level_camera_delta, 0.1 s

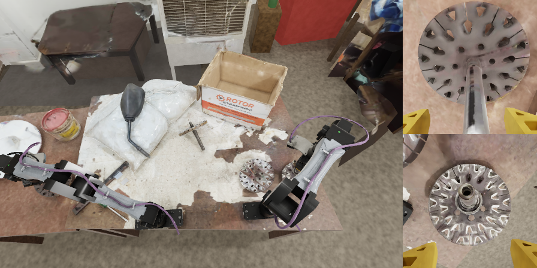R 398 781 316, 6 99 11, 69 -12 72, 56. L -699 886 289, -31 94 15, 91 24 34, 56. Camera 976, -1 87 50, 100 2 0

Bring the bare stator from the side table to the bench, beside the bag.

R498504503501499503499 L499515507500499499499
